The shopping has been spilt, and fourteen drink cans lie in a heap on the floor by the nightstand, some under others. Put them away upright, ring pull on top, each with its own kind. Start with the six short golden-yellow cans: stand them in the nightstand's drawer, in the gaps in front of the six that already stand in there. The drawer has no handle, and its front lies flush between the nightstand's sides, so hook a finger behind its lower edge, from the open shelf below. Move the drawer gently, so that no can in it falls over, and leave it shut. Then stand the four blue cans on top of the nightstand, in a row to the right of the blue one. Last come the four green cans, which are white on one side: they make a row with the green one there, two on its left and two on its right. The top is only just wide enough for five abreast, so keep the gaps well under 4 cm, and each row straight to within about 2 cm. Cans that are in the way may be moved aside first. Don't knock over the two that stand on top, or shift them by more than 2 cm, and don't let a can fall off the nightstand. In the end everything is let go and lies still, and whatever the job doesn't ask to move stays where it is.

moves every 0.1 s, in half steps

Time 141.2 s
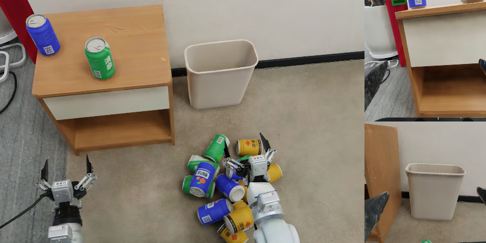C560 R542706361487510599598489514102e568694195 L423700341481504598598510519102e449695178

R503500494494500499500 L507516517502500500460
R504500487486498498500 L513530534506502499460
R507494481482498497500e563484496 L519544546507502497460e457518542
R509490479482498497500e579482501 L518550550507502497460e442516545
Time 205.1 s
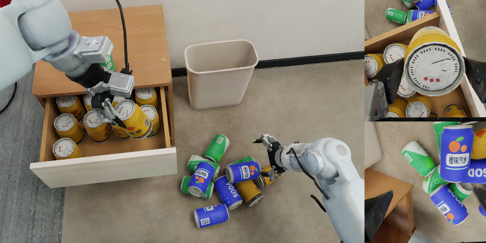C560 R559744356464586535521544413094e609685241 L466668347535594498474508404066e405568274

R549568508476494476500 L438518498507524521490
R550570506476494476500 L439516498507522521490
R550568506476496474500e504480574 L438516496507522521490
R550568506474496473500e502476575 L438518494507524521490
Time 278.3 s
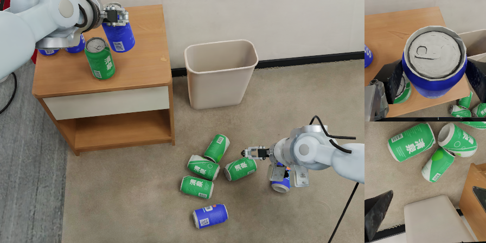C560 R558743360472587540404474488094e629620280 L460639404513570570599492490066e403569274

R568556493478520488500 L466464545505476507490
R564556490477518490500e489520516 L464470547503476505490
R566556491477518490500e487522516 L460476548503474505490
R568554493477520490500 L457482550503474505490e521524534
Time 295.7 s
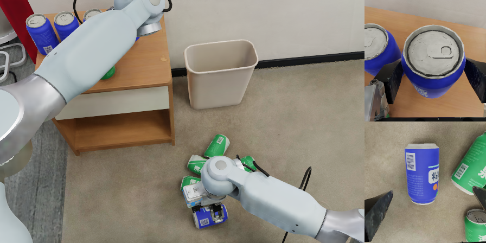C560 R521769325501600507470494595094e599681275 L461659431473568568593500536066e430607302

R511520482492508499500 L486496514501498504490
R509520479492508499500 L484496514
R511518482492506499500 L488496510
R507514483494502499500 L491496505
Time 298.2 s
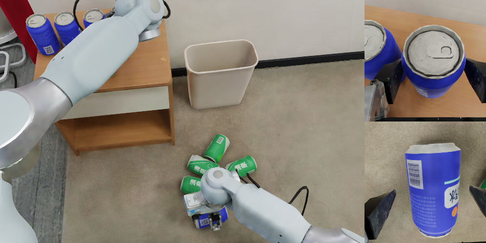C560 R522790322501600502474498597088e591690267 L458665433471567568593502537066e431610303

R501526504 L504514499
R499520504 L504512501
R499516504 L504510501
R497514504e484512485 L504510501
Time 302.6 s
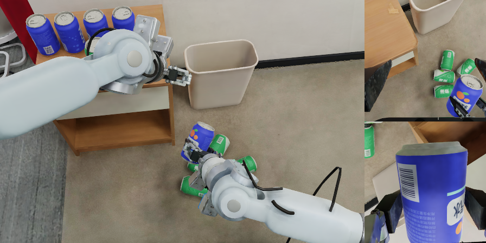C560 R508715359475557578411454505065e613668275 L495668378524583550593494465095e402594287

R483426544533472495490 L532518455492522499500e503474492
R490452527519484497490 L519510473494514499500e510460491
R490454525516486499490 L511506480498512500500
R486450526521482497490 L516508476498512500500
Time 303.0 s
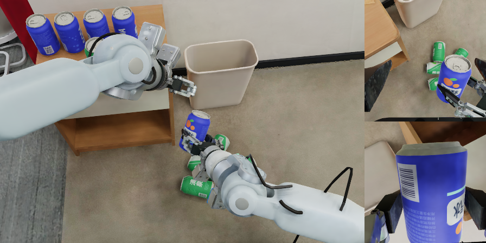C560 R505707364465547581411457486065e617663275 L499671372530584544589492455095e403589286

R491446531523484498490 L519512471496514499500e511468494
R495466519512492500490 L513508484496508499500e517456493
R495470517510494500490 L505502493500506500500
R493468519512492498490 L508502491498506500500
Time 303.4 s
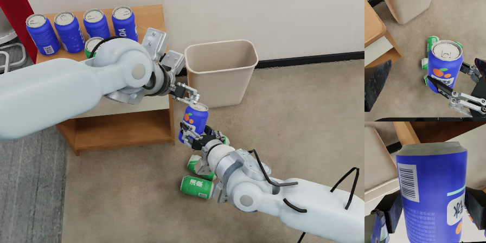C560 R504702367459541582412460476065e619660275 L502672368533585540586490450095e405584285

R495466519512492498490 L508504487498506500500e515468494
R495470517510492500490 L508504489498506500500e522458491
R493470515510492500490 L505500493
R495472515510494500490 L505502493500504500500
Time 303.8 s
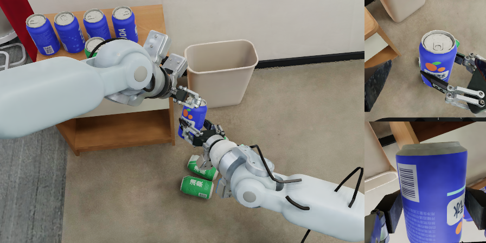C560 R503699369455538581413462469065e621659275 L503673366535586538584489447095e408580284

R495472515510494500490 L508502491500506498500e517472495
R496474513510494500490 L508502491498506498500e523464494
R498478512508498501490
R497482508
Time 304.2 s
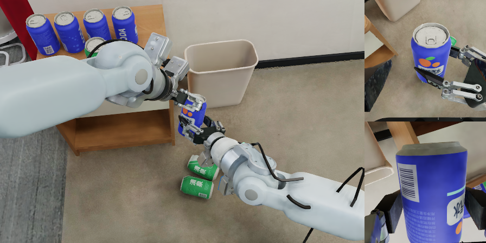C560 R503697370453535581413464466065e621658274 L504674364536586536582488445095e410576284

R497484506
R497484506 L502496500
R497484506
R497484504
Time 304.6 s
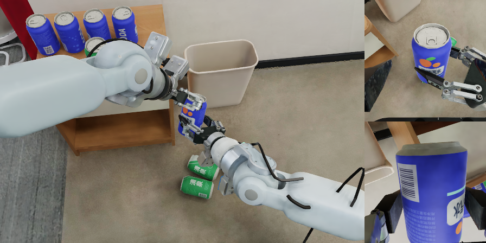C560 R503697370453535581413464466065e621658275 L504674365537586536582488445095e411576283

R495486503
R495488503
R498492502
R500496500
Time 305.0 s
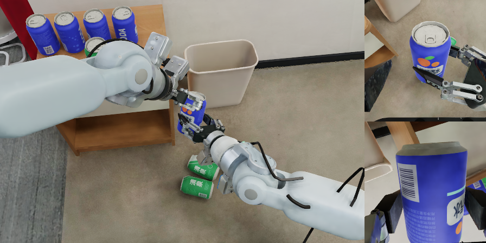C560 R502695371453533582414464465065e621658275 L504674364537586536582488444095e411576284

hold
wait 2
L509522510
L517544517502500502500
L521558520e540516531
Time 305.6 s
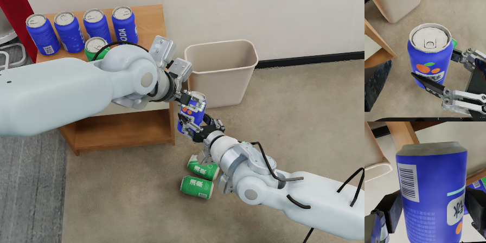C560 R502695371453533582414464465065e621658275 L507679366537586537582489444095e413578286

L519554519e538516529
L513542520500500502489
L512536516500500500489
L508524511502500500460
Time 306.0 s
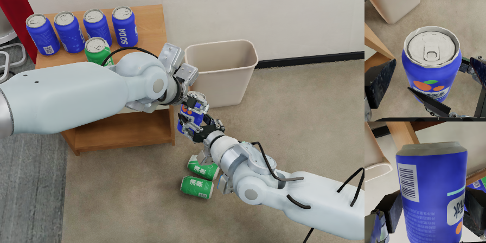C560 R502695371453533582414464465065e621658275 L510686370536586537582489444081e418581290

L503516505500500500460
L499506504500500500460
L502504502500500500460
L500504500500500502460
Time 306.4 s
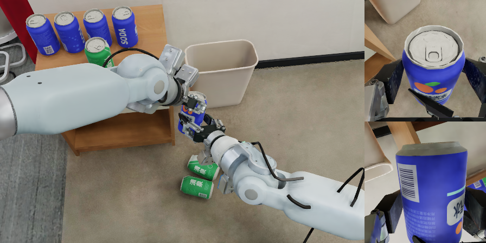C560 R503695371453533582413464465065e621658275 L510687370536586537582489444066e419582291

L500504500500500502460
R498498498500500500538
R499496496500500500538
R510496473498500500533 L504482513
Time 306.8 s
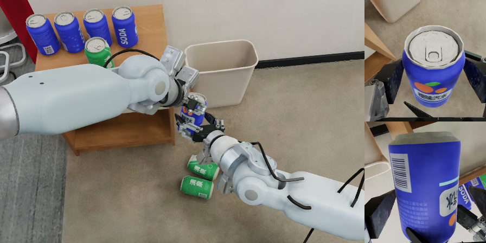C560 R502693370453532582414463465092e622657274 L510688370535586536582490444066e420581291

R524502453498500498515 L506456525
R531514436497498493492 L501438543509492497490
R530524430493496491490 L490436547512486498490
R523552449489488480492 L480442545514484500490
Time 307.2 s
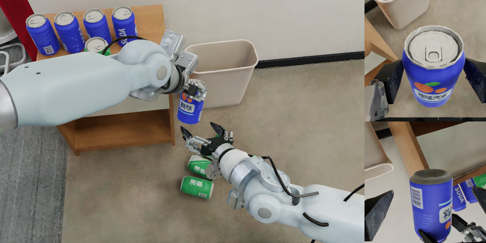C560 R507694359451535580414467462092e627652269 L509679377533585542586492449066e421578290

R513572468486482471500 L478442547514482500490
R513580484487480467500 L478442547514482500490
R513580492487480466500 L478442547514482498490
R515580494487480466500 L478442549514482498490
